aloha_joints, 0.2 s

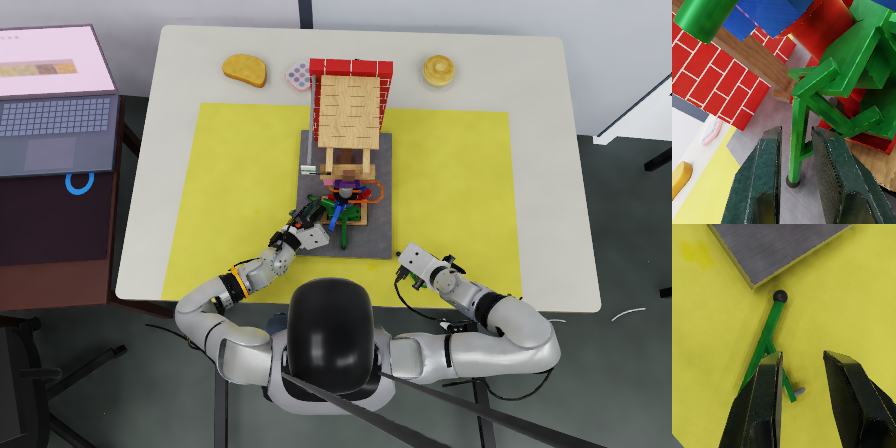R joints -9 -121 37 -47 67 12 -7, 206 -194 61, 50 24 -83, 77 -57 30, 23. L joints -37 48 -58 -15 -6 16 18, 337 28 62, 81 -55 -19, -50 -49 -72, 16. Camera -5 0 1024, 30 -1 -96, 0 -100 1
[-0.652, 0.837, -1.005, -0.256, -0.110, 0.284, 0.308, 0.21, -0.157, -2.108, 0.641, -0.812, 1.175, 0.210, -0.124, 0.28]

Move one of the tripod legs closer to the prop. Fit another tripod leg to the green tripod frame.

[-0.652, 0.838, -1.005, -0.256, -0.110, 0.284, 0.308, 0.21, -0.171, -2.100, 0.655, -0.791, 0.948, 0.187, -0.045, 0.30]
